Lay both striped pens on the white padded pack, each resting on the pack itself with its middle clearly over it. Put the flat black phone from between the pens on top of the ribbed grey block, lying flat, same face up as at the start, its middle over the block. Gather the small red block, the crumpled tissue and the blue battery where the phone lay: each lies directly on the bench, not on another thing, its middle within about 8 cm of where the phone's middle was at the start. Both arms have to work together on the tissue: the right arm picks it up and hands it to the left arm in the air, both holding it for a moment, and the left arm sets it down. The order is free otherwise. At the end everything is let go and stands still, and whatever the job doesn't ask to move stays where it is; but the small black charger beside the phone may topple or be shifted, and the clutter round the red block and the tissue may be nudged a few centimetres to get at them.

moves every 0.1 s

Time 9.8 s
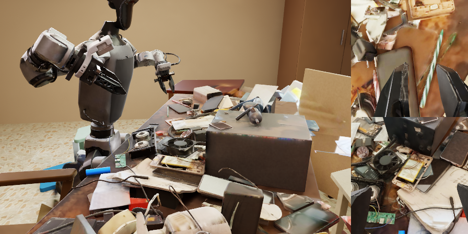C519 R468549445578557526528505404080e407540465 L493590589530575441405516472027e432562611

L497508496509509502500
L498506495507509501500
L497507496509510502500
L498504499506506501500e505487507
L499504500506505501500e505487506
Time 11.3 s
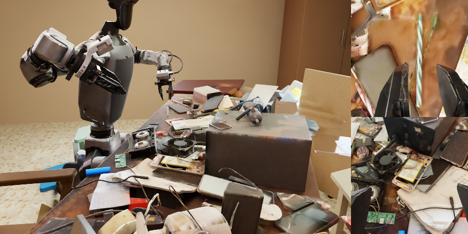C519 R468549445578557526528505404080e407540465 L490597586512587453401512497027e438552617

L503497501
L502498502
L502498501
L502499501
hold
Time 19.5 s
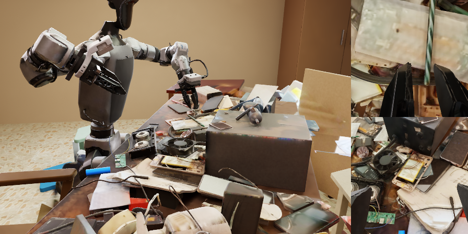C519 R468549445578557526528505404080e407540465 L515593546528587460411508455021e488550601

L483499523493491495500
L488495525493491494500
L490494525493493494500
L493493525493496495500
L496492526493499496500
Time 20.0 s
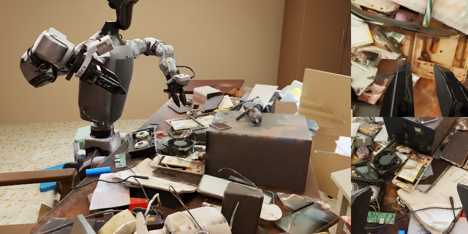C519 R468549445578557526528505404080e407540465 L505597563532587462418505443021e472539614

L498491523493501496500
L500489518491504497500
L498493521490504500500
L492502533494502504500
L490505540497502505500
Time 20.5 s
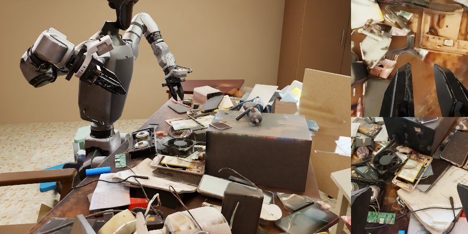C519 R468549445578557526528505404080e407540465 L504594574529583452415499447021e466517609

L489506544499503505500
L488508546501503506500
L489509547502502505500
L492508547502502502500
L494506545
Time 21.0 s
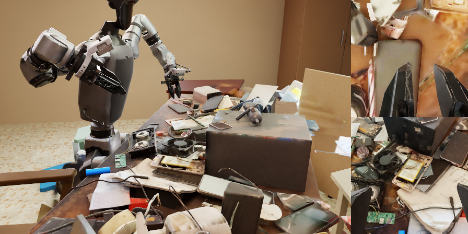C519 R468549445578557526528505404080e407540465 L501596590522583449413493451021e463519611

L496505547504501498500
L498505547505501496500
L500504545505500495500
L499503533504500496500
L499502529504499496500
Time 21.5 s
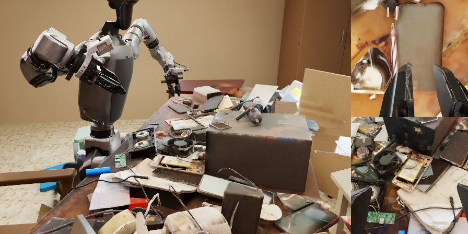C519 R468549445578557526528505404080e407540465 L501598605526583451412500453021e464524613

L499501527504499496500
L499501527505499497500
L499501525505499497500
L499501522504499498500
L498501519503499498500
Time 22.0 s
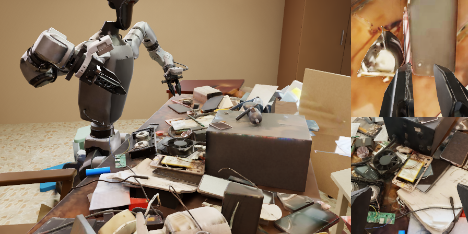C519 R468549445578557526528505404080e407540465 L502599611530583452412505453021e465527614

L498500517503499498500
L498499516504499499500
L498500515504499499500
L497500515503498499500
L497500515503498499500
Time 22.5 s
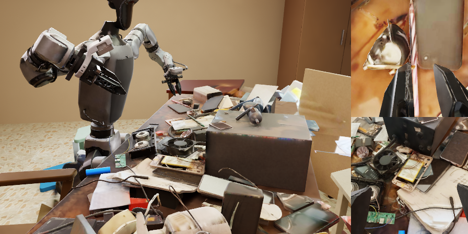C519 R468549445578557526528505404080e407540465 L502599614532582453412507453021e465529615

L497499514503499500500
L497499511503499500500
L497500510503499500500
L497500509503499500500
L497499509503499500500
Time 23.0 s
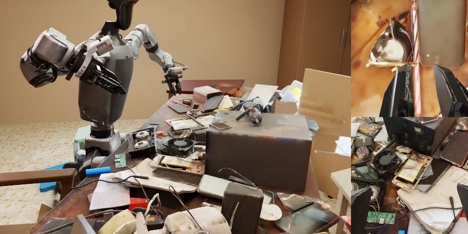C519 R468549445578557526528505404080e407540465 L502599615533582453412508452021e465530615

L496499509503499501500
L497499507
L499499505
L499499503
L499499502
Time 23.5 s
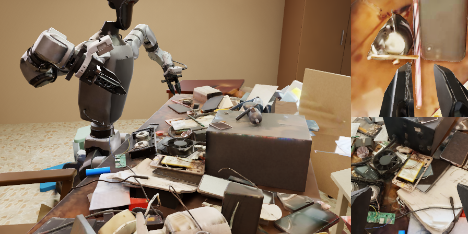C519 R468549445578557526528505404080e407540465 L502599617532583455413508452021e465529615

hold
hold
hold
L502504504501498500500
L504507508501496500500
L503514508500496500500
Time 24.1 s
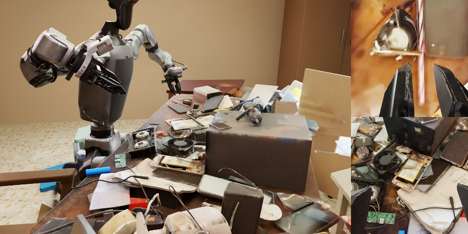C519 R468549445578557526528505404080e407540465 L502600619534584457414509450021e465531615

L500518505
L498518504
L499514503
L499511503
L500509502
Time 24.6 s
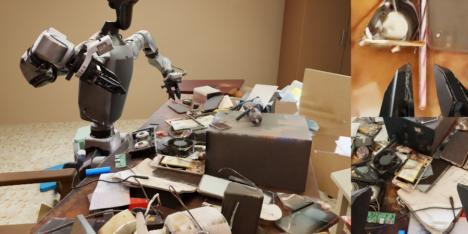C519 R468549445578557526528505404080e407540465 L502607620534584457414508449021e466537616

L500508501
L499507500
L499507500
L499507500
L500507500
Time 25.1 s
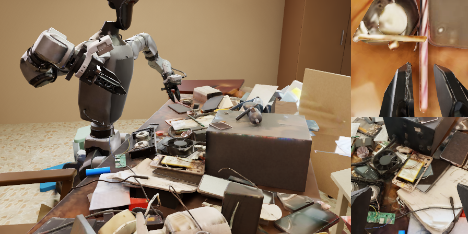C519 R468549445578557526528505404080e407540465 L501610621534584457414508449021e466540616

L499505500
L499503499
L499502499500500500479
L499502498500500500479
L499502498499500500492
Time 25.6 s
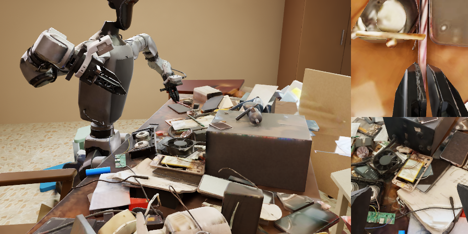C519 R468549445578557526528505404080e407540465 L502610621535583457415509448007e466540616

L498502498499500501494
L499502499499500501494
L499502499500500501494
hold
L499502499
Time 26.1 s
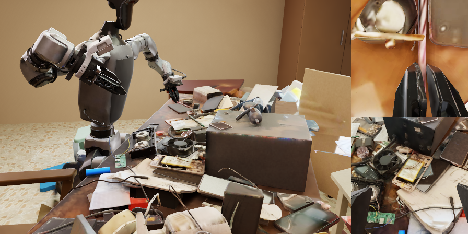C519 R468549445578557526528505404080e407540465 L502610621535583457415509449007e466540616

hold
hold
L498497499
L498494498
L496491496
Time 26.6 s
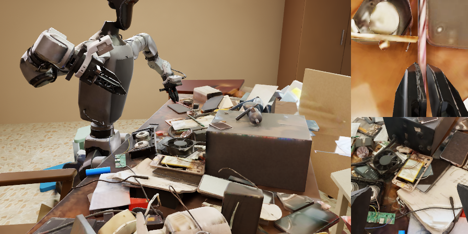C519 R468549445578557526528505404080e407540465 L501610620533584457415507449007e466540616

L496488497
L498473495
L500459494
L511466483494505500494
L522481471487510501494
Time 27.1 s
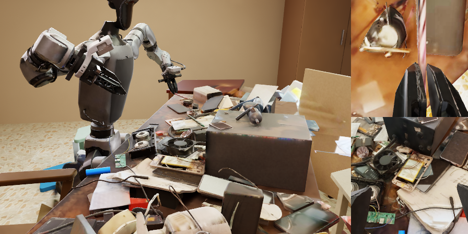C519 R468549445578557526528505404080e407540465 L500599616530583453413504452007e465529615

L523491476489509500494
L525490480490509500494
L527489476489510501494
L525490479490508500494
L523489479492507499494
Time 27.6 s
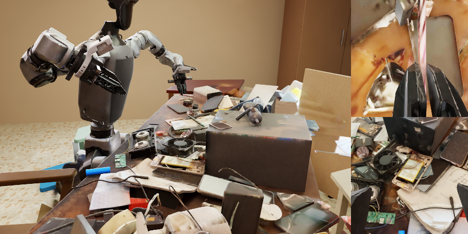C519 R468549445578557526528505404080e407540465 L509597605518574435407492465007e469536615

L523490473491507498494
L526489467489508498494
L519491479493505498494
L517491478495503496494
L518491471494502495494
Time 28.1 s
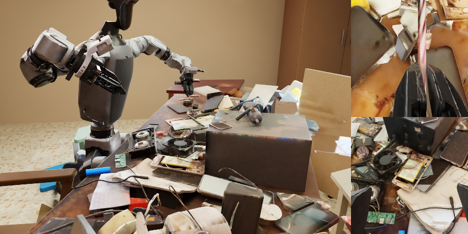C519 R468549445578557526528505404080e407540465 L516596593511566426404488475007e473541614

L521491460492504494494
L517492470494503495494
L515492470495501495494
L516491465495500494494
L517491457494500493494
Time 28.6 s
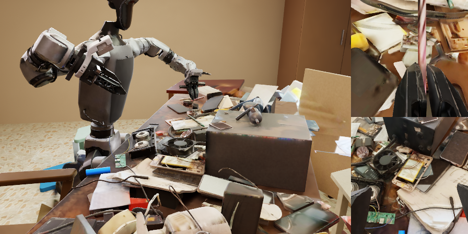C519 R468549445578557526528505404080e407540465 L520596579511560421403489477007e475543613

L514491467495500493494
L513491467498499494494
L514491462501498495494
L514491454502498495494e505505497
L510492466501499496494e504506498
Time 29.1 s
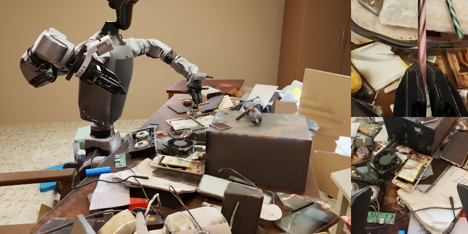C519 R468549445578557526528505404080e407540465 L523597564514561422404490474007e477544612

L509491467507496497494
L511489462513494497494
L505491469510496499494
L501495477512495501494
L503495479514493501494
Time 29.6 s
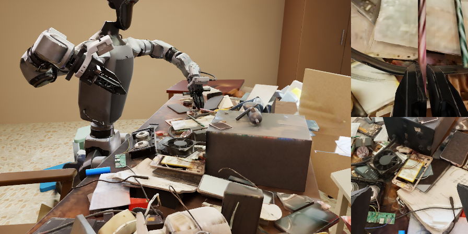C519 R468549445578557526528505404080e407540465 L525598554519575437407494465007e482544609

L500493472517493503494
L499495476518492503494
L500495485513494502494
L502497491505497500494
L506498494
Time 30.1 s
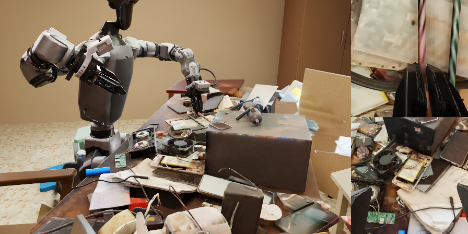C519 R468549445578557526528505404080e407540465 L522601548517588456410497457007e490546601

L508498491497500496494
L508497490497501495494
L508496490497501495494
L507497492498501496494
L506498493498501497494
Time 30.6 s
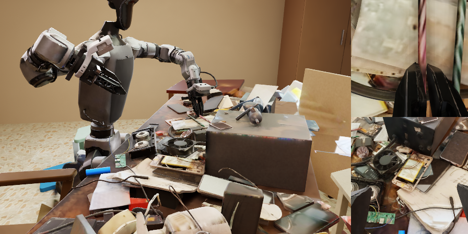C519 R468549445578557526528505404080e407540465 L523602546519587455410497457007e491548600

L505499493499501497494
L505499494499501497494
L504498495
L504496496
L503496496
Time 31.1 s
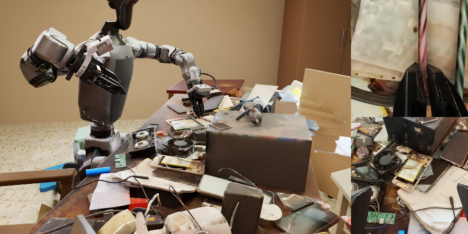C519 R468549445578557526528505404080e407540465 L524603545519587454410498457007e491548600

L503496496e500505499
L503496496499500498516
L504495496499500498516
L503494496499501498511
L501494494
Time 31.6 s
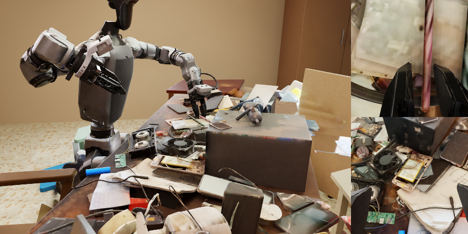C519 R468549445578557526528505404080e407540465 L525604546521587455410499456021e491550600

L500495494
L501495495
L502495496
L503496498
L504496499
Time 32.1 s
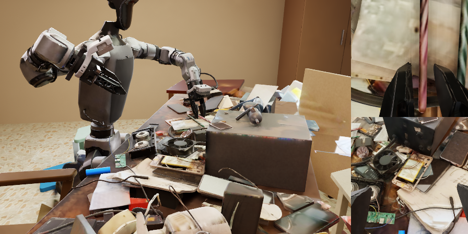C519 R468549445578557526528505404080e407540465 L524603545520587454409498458021e491550599

L503497499
L503498499
L502498500
L502499500
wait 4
R496508501500500501460 L500489500
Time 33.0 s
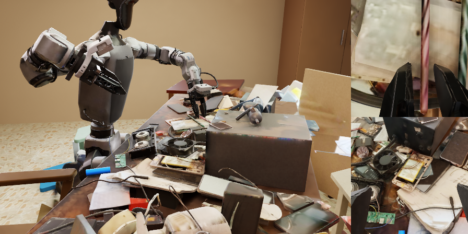C519 R468549445578557526528505404073e406540466 L525602545521586454409499458021e491549600

R492516501499500502460 L500478500
R488524503498500503470 L496470506500500502540
R487527503497500504488e484502513 L492470511500500502540
R487529503497499504500e484500514 L491482523496502506540
R488527505498498503500 L492495531491504509525
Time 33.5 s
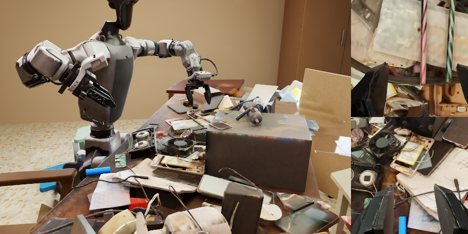C519 R462560446575562523526504404036e401542470 L524591550518585451409495458072e488543603

R491523504 L498502532490504508512
R490524504498499502500 L499504533489505508500
R488525503498499504500e491501510 L499504536489505508500
R488525503498499504500e491498510 L499504538490504508500
R488524503498499503500 L498504539492504506500
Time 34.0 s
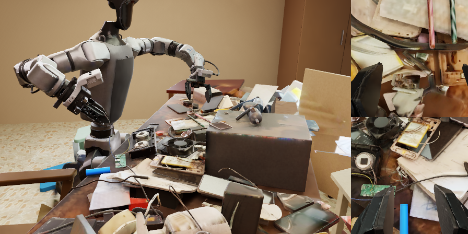C519 R457571447572566522527503404036e397544475 L523592565505578437409478466079e480541610

R489524503499500502500 L496504541494503504500
R488525502498500503500 L495505543495502502500
R487526502498500503500 L493505542499501498500
R487526502498499503500 L491505543502499495500
R487525503498499503500e496501507 L489505542504498493500
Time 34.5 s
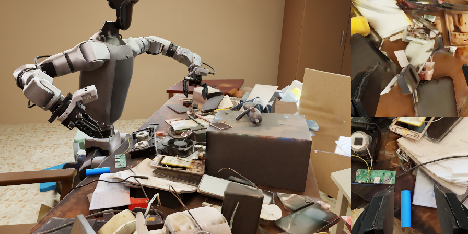C519 R451582448570569520526502404036e395548479 L521595584504576435408478469079e475539613

R487526503498500504500e496500506 L483505536505496492500
R487526503499500503500 L478505533506494491500
R488524503499500503500 L475505527506493492500
R491516502 L483504515502495495500
R492513502 L484503511502494497500
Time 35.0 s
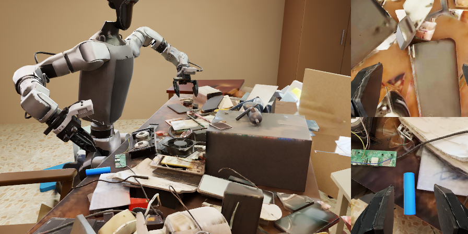C519 R446591449567572519526501403036e394549481 L513596595517580442408492462079e467531615

R494512502499500501500 L483504511502494498500
R493513502 L479505512503493500500
R494511502499500502500 L482505510502494500500
R495509501e499497500 L484505510502494501500
R496507502 L487505510502495501500e501491496
